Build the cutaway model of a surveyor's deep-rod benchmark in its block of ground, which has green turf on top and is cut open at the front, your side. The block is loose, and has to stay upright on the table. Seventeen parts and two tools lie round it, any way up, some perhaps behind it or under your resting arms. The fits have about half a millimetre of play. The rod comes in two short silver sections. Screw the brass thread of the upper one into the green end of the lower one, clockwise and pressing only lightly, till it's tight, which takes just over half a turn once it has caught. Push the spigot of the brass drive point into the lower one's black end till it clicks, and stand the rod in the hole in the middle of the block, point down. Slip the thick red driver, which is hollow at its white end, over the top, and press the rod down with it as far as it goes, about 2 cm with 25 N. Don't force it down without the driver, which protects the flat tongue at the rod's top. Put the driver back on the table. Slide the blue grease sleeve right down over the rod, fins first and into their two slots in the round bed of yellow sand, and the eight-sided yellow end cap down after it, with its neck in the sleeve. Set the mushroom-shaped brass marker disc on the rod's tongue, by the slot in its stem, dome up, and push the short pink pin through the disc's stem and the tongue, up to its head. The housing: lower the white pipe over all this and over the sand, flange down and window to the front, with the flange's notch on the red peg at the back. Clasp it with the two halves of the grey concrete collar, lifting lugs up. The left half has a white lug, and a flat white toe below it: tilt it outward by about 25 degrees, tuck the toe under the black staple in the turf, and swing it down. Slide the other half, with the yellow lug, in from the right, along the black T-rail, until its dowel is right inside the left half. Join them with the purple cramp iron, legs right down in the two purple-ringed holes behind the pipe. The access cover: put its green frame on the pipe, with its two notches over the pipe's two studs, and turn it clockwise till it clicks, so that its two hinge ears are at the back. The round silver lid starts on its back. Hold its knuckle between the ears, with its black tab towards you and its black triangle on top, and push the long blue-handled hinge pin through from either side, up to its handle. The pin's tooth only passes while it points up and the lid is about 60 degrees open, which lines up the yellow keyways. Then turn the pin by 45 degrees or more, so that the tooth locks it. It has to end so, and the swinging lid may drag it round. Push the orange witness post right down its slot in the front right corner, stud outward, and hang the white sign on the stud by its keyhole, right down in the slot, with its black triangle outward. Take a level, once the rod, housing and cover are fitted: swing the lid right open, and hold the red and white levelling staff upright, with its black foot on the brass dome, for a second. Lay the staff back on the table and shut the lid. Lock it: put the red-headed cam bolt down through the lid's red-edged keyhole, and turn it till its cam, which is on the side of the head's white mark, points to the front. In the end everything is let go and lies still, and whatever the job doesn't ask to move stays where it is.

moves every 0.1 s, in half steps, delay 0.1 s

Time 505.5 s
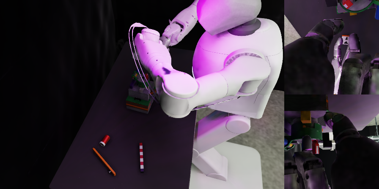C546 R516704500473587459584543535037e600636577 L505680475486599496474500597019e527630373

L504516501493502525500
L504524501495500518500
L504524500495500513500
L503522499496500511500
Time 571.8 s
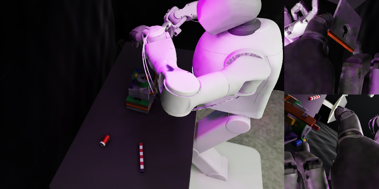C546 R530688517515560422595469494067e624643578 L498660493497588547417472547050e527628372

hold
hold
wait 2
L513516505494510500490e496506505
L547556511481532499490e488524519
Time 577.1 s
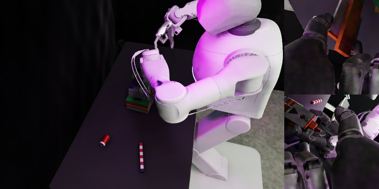C546 R531688518516561423594467494067e624642578 L516705491521597514449499586051e525648380

L500500500500500500516
L500498500500500500508
hold
L498488499
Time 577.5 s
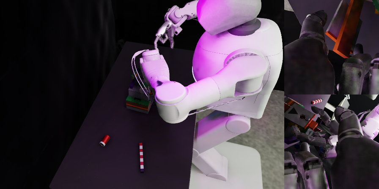C546 R531688518516561423594467494067e624642578 L516706491521597513449499586067e525648380

L495476496
L493472495
L493472495
L494480498
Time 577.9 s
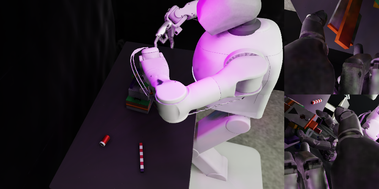C546 R531688518516561423594467494067e624642578 L515701490521597513449499586067e525647380

L495480496
L495476492
L493474491
L493474491
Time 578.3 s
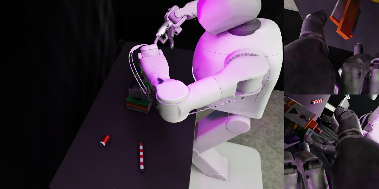C546 R531688518516561423594467494067e624642578 L514697489521597513449499586067e525645378

L493474491
L493474491
L492476493
L495488496
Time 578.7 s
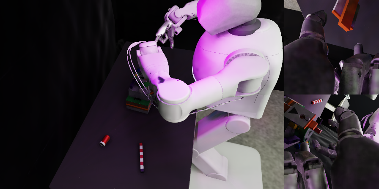C546 R531688518516561423594467494067e624642578 L513691487521597513449499586067e525642377

hold
hold
hold
hold
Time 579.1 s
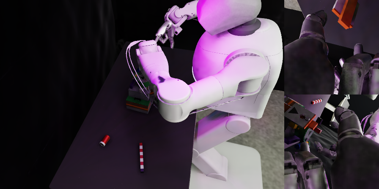C546 R531688518516561423594467494067e624642578 L512690487521597513449499586067e525642376

hold
hold
hold
hold
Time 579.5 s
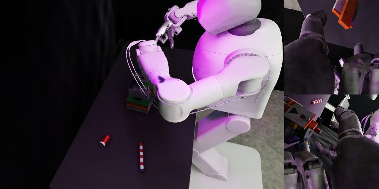C546 R531688518516561423594467494067e624642578 L512690486521597513449499586067e525642376

hold
hold
hold
hold
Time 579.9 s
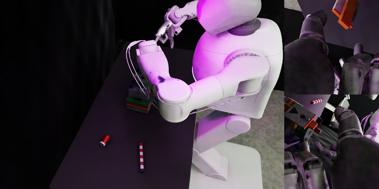C546 R531688518516561423594467494067e624642578 L512690486521597513449499586067e525642376

hold
hold
hold
hold
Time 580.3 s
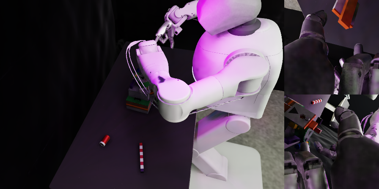C546 R531688518516561423594467494067e624642578 L512690486521597513449499586067e525642376

done
